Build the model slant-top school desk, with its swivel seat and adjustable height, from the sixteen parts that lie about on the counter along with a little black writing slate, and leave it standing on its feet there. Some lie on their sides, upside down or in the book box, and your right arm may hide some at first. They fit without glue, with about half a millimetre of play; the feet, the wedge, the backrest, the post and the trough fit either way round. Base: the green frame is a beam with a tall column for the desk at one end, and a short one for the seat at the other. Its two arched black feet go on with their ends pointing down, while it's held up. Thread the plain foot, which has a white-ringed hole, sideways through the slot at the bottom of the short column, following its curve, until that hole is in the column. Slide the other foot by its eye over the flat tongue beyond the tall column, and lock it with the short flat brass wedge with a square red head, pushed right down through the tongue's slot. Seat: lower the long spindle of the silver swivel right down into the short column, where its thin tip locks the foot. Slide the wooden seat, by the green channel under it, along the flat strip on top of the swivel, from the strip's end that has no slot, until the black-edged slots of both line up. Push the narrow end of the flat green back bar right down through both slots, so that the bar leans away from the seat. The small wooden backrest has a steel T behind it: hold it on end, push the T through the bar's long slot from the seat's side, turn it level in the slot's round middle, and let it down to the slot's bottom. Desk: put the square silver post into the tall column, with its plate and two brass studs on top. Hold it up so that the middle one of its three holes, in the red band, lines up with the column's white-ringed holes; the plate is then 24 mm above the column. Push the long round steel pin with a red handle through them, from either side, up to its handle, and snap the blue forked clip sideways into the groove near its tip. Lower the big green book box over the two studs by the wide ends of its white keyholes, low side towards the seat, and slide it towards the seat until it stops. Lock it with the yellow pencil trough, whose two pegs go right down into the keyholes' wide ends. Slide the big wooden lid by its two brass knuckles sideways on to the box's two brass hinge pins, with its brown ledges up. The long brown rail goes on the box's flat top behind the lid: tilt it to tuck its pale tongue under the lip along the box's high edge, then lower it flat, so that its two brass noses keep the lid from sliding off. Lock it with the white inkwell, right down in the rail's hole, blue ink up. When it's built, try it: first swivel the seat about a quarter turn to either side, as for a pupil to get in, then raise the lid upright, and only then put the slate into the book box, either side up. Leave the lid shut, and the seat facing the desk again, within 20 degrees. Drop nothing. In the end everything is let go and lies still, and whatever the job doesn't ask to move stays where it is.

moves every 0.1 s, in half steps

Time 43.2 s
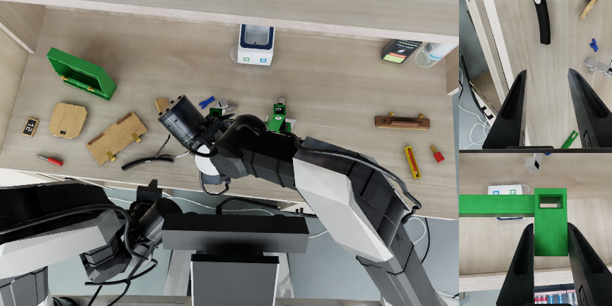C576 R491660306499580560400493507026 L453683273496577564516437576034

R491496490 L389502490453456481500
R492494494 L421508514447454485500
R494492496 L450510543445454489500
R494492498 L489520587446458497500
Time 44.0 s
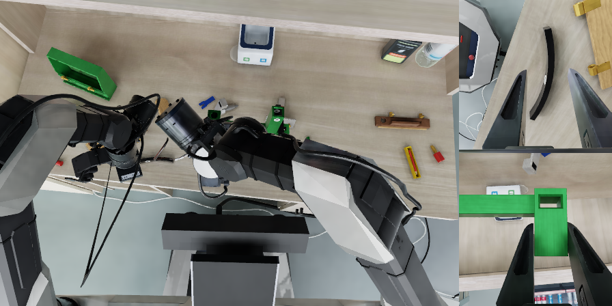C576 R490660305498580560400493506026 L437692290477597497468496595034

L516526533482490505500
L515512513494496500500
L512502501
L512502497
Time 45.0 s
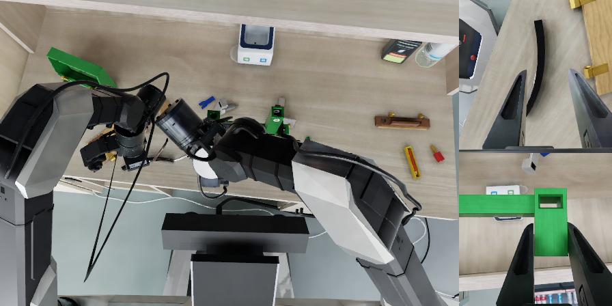C576 R490659305498580560400492506026 L439694293475596491465500594034

hold
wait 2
L500514498500502500500
L500528494498504498500
L498542494
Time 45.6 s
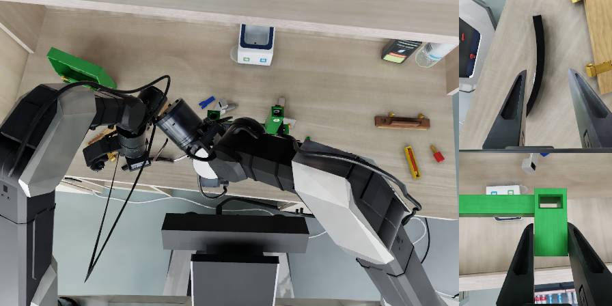C576 R490659305498580560400492506026 L440697294477597492466500594034

L493550488
L490542493
L488534493
L490520499
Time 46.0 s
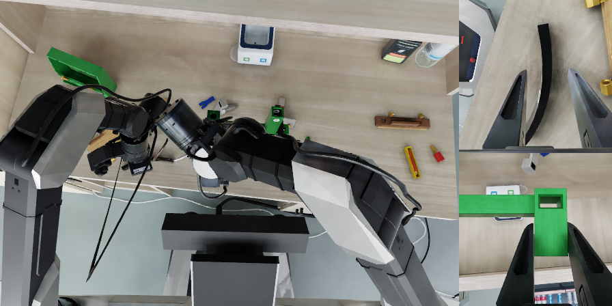C576 R490659305498580560400492506026 L439704292476597491466501594034

L492514498
L496508500
L496506498
L496504498500500500467
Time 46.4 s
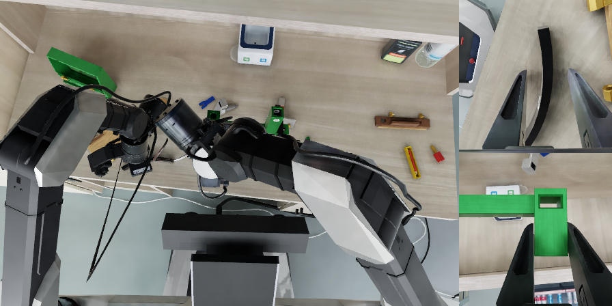C576 R490659305498580560400492506026 L438706292476597491466501594034

L496504500500500500467
L496502500500500500480
L496502500500500500493
L498502500500498500493
L498502500500498502493
L498492500
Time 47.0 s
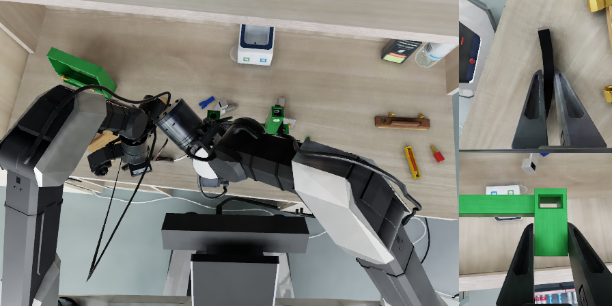C576 R490659305498580560400492506026 L438706292477597491466501594008

L498484500
L498466500
L502452502
L504462504
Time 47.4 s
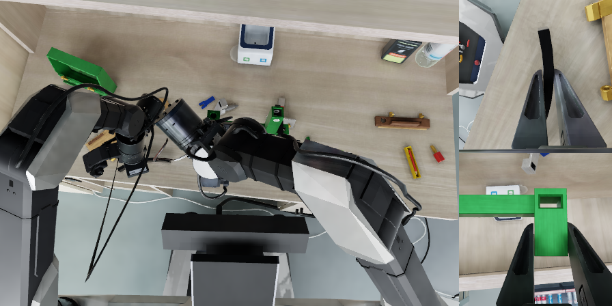C576 R490659305498580560400492506026 L437701291476596489466502594008

L504482506
L504492502
L504494502
L504496502
L504496502
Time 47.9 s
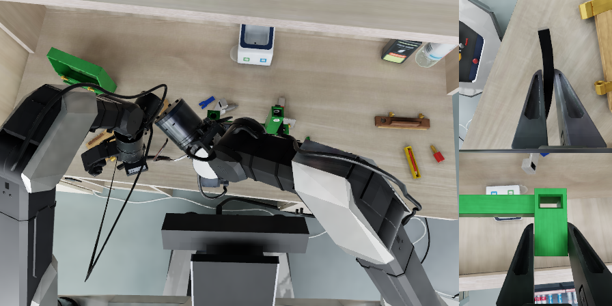C576 R490659305498580560400492506026 L437700292476596490466501594008

L504496500
hold
hold
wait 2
L519488521507508488493
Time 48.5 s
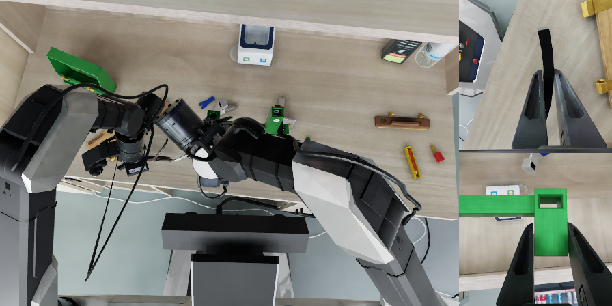C576 R490659305498580560400492506026 L438700292477597490467502594008

L538478542513514477493
L560464571520520465493
L575458586524524459493
L581454594528526454493
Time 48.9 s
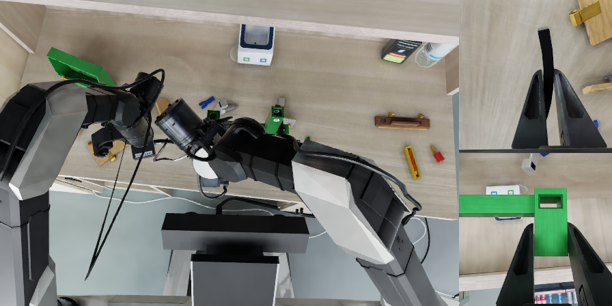C576 R490659305498580560400492506026 L451693304501600503482497598008

L581454594529528452493
L579456590531530448493
L577456590531532446493
L568464576531530446493
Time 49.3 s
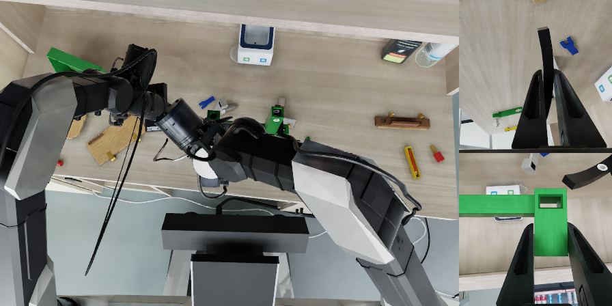C576 R490659305498580560400492506026 L468684321540590519501479598008

L564472567531530448493
L555486547527530450493
L552494539527532448493
L548496531529532448493
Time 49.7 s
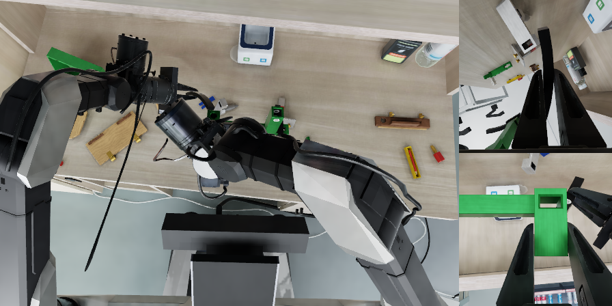C576 R490659305498580560400492506026 L480679328571567521510461591008

L541500526527530450493
L537504514525528453493
L537506510526528455493
L524508495517516473493
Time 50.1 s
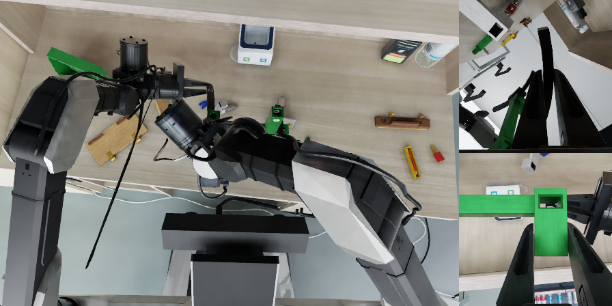C576 R490659305498580560400492506026 L490677331594532512511440579008

L513508487507506490493
L507496486
L509494487
L506494492
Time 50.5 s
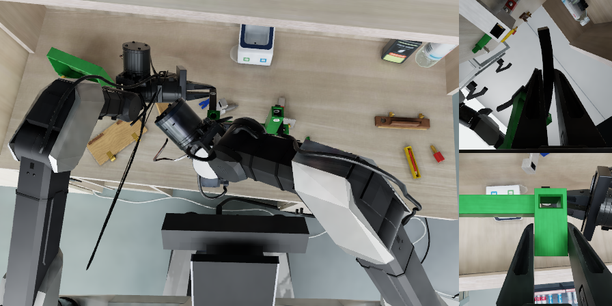C576 R490659305498580560400492506026 L491678330595529511510438577008

L504498494
hold
hold
hold
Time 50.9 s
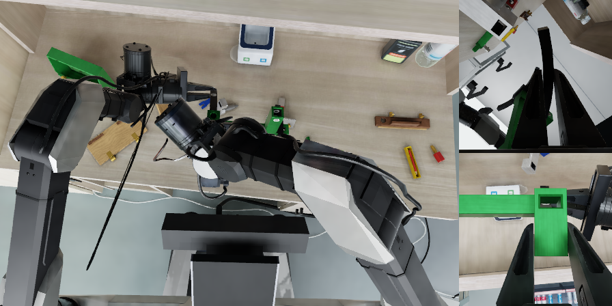C576 R490659305498580560400492506026 L492677329595529511510438577008

hold
L502502496502502498493
L504504492504504498493
L504506492
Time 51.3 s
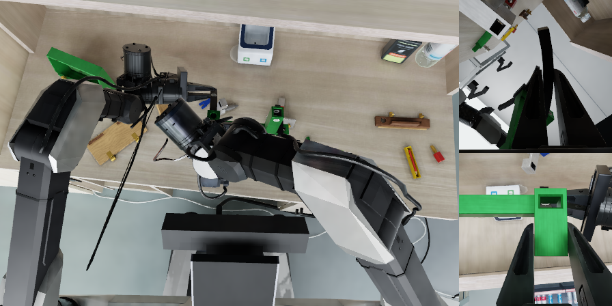C576 R490659305498580560400492506026 L492677329595528511510436576008

L504508494502504498493
L502506496
L500506496
L500504498
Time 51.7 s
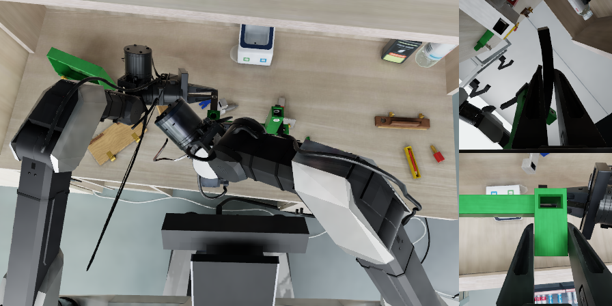C576 R490659305498580560400492506026 L492678328596527509511436576008

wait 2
L500500500502500500493
L500500502504498500493
L500496498506498500493
L500492494506500500493
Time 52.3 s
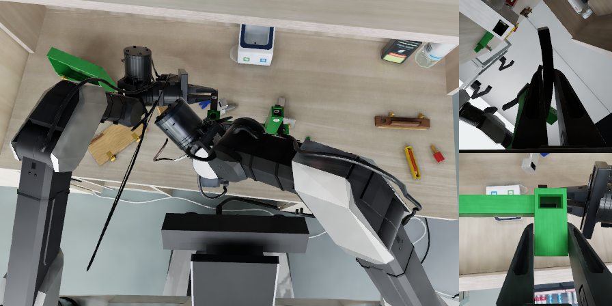C576 R490659305498580560400492506026 L492678328596527510511434574008

L500488492508500500493
L502482492512500499493
L503484486512502499493
R502500504 L505484482510504497493
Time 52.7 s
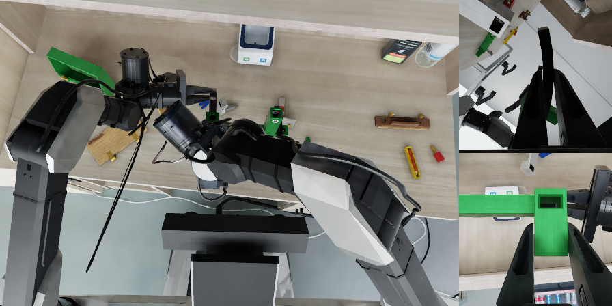C576 R489659303497580559400493505026 L491676327595527514510428569008

R500500504 L507484480508504498493
R502500506 L509486481506504498493
R502500508 L500500500500500500493
R502498508 L500500500500500500493
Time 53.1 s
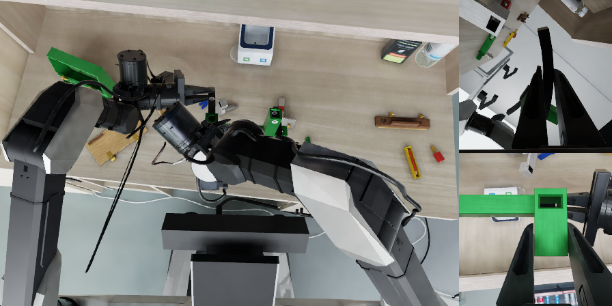C576 R489659303497580559400492505026 L490675327595527516509426566008

R502500508
R504500504 L502498496
R502500504 L504500494
R502500504 L504500494
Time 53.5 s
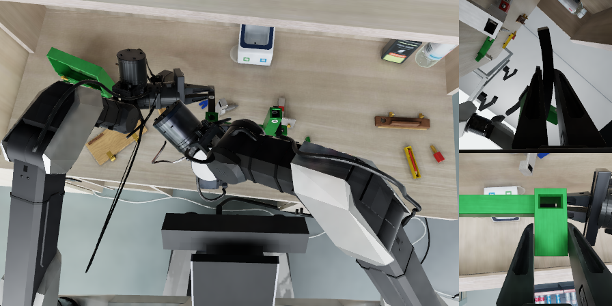C576 R489659304497580560400492505026 L490675328595527517509425566008

R502500504 L502506498490502499493
L502510500484504497493
L502514502482504497493
L500510504490502499493
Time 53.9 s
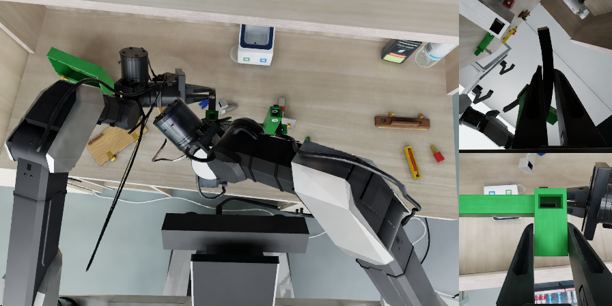C576 R489659305497580560401492506026 L491677328595527513510431572008

L498510506490502501493
R500502496 L498512508486502499493
R500500496 L498514508482502499493
R498502494 L497510510490500501493
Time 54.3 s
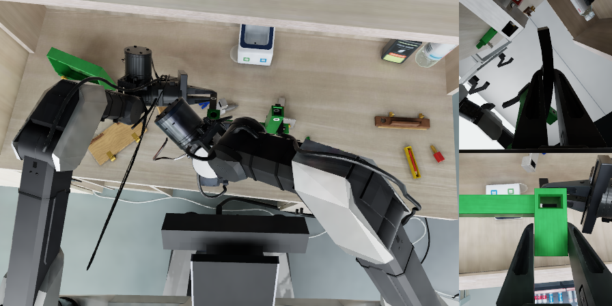C576 R490659305498580560401492507026 L492679327596527508511438578008

R496500492 L495502510
R496502494 L494500508
R498502496 L494500506
L494500508
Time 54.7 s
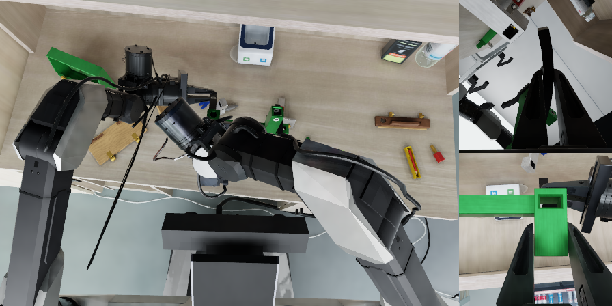C576 R490659305498580560401492507026 L491680328596528507511439579008

L494498506
L496500506
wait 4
L502496500502500500494
L504492500506502500494
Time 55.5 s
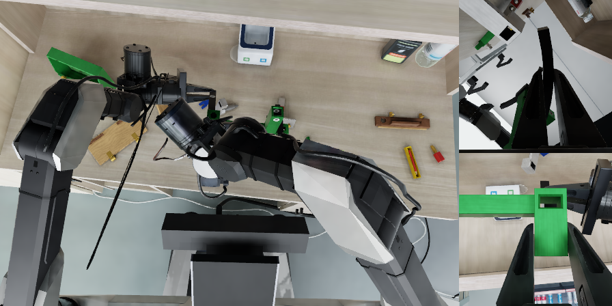C576 R490659305498580560401492506026 L491680329596528508511439578008

L506490496506504498494
L508490496504504498494
L508488498504504498494
L510488497506504498494
